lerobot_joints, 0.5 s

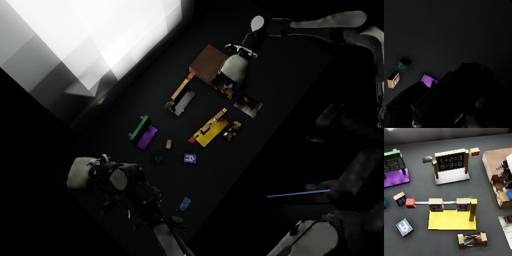R joints -26 -74 100 -103 71 -13, 446 -168 43, -36 -3 -93, -3 100 -2, 49, tips -47 -109 67, -48 -35 73, -30 -74 2, -42 -74 -12, -52 -71 -29. L joints 10 -42 79 56 51 -1, 517 430 195, 10 -20 -97, 75 65 -6, 53, tips 9 -108 80, 10 -30 81, 18 -73 14, 36 -72 6, 55 -70 -2. Camera 239 317 1011, 19 -21 -96, -76 -65 0
{"right_j1.pos": -25.7, "right_j2.pos": -74.5, "right_j3.pos": 99.9, "right_j4.pos": -103.0, "right_j5.pos": 71.1, "right_j6.pos": -12.8, "right_grip.pos": 51, "right_thumb_x.pos": -47.4, "right_thumb_y.pos": -109.2, "right_thumb_z.pos": 67.4, "right_index_x.pos": -47.6, "right_index_y.pos": -35.0, "right_index_z.pos": 73.1, "right_middle_x.pos": -29.9, "right_middle_y.pos": -74.4, "right_middle_z.pos": 2.2, "right_ring_x.pos": -41.6, "right_ring_y.pos": -73.6, "right_ring_z.pos": -11.5, "right_little_x.pos": -52.2, "right_little_y.pos": -71.3, "right_little_z.pos": -29.4, "left_j1.pos": 10.4, "left_j2.pos": -42.2, "left_j3.pos": 79.3, "left_j4.pos": 55.8, "left_j5.pos": 50.8, "left_j6.pos": -1.1, "left_grip.pos": 54, "left_thumb_x.pos": 8.6, "left_thumb_y.pos": -108.2, "left_thumb_z.pos": 79.6, "left_index_x.pos": 9.5, "left_index_y.pos": -29.7, "left_index_z.pos": 81.2, "left_middle_x.pos": 18.4, "left_middle_y.pos": -73.0, "left_middle_z.pos": 14.5, "left_ring_x.pos": 36.4, "left_ring_y.pos": -72.3, "left_ring_z.pos": 5.6, "left_little_x.pos": 55.3, "left_little_y.pos": -70.4, "left_little_z.pos": -1.8}

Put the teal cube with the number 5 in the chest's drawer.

{"right_j1.pos": -21.2, "right_j2.pos": -61.5, "right_j3.pos": 82.5, "right_j4.pos": -102.6, "right_j5.pos": 56.9, "right_j6.pos": -7.3, "right_grip.pos": 59, "right_thumb_x.pos": -47.4, "right_thumb_y.pos": -109.1, "right_thumb_z.pos": 67.4, "right_index_x.pos": -47.6, "right_index_y.pos": -35.1, "right_index_z.pos": 73.0, "right_middle_x.pos": -29.9, "right_middle_y.pos": -74.4, "right_middle_z.pos": 2.2, "right_ring_x.pos": -41.6, "right_ring_y.pos": -73.6, "right_ring_z.pos": -11.5, "right_little_x.pos": -52.2, "right_little_y.pos": -71.3, "right_little_z.pos": -29.4, "left_j1.pos": 25.9, "left_j2.pos": -40.4, "left_j3.pos": 82.4, "left_j4.pos": 29.3, "left_j5.pos": 29.4, "left_j6.pos": 10.5, "left_grip.pos": 48, "left_thumb_x.pos": 8.8, "left_thumb_y.pos": -107.0, "left_thumb_z.pos": 79.4, "left_index_x.pos": 9.7, "left_index_y.pos": -30.6, "left_index_z.pos": 81.1, "left_middle_x.pos": 18.4, "left_middle_y.pos": -73.0, "left_middle_z.pos": 14.5, "left_ring_x.pos": 36.4, "left_ring_y.pos": -72.3, "left_ring_z.pos": 5.6, "left_little_x.pos": 55.3, "left_little_y.pos": -70.4, "left_little_z.pos": -1.8}
